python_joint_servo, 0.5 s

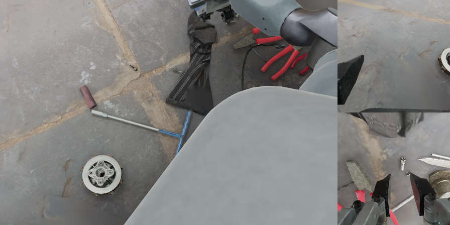R joints -50 47 18 56 -50 -24 -67, 355 -623 78, -6 -28 -96, 82 -56 11, 26. L joints 115 -74 -29 -123 -10 14 -1, 295 202 237, 80 -14 -58, -16 -99 1, 101. Camera 88 28 1203, 19 -25 -95, -80 -61 0
right.servo_j([-0.879, 0.827, 0.322, 0.974, -0.868, -0.414, -1.175])
right.gripper.move(0.026)
left.servo_j([2.012, -1.288, -0.507, -2.153, -0.173, 0.253, -0.012])
left.gripper.move(0.101)

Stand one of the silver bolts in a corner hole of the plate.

right.servo_j([-0.809, 0.855, 0.297, 0.857, -0.897, -0.408, -1.156])
right.gripper.move(0.024)
